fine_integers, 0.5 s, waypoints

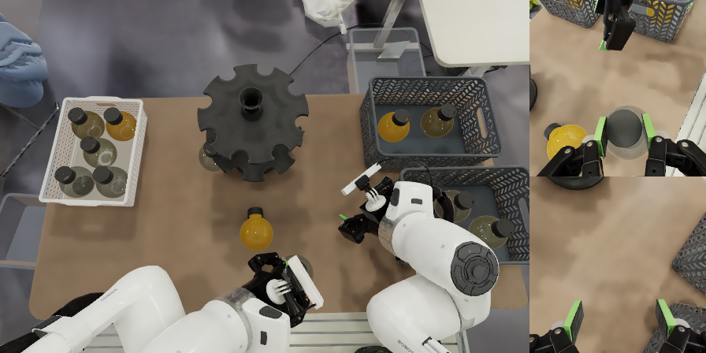R 473 -221 109, 46 18 -87, 60 -78 15, 85. L 326 -69 165, 39 -58 -72, -83 -56 -1, 41. Camera 292 -5 862, 32 0 -95, -1 -100 0
47299,-22053,10884,-28388,-10281,-8054,8465,32569,-6925,16504,23140,-12364,9464,4071

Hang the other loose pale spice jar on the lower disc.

47299,-22053,10885,-28388,-10281,-8055,8461,34470,318,18941,24607,-10525,10214,3090
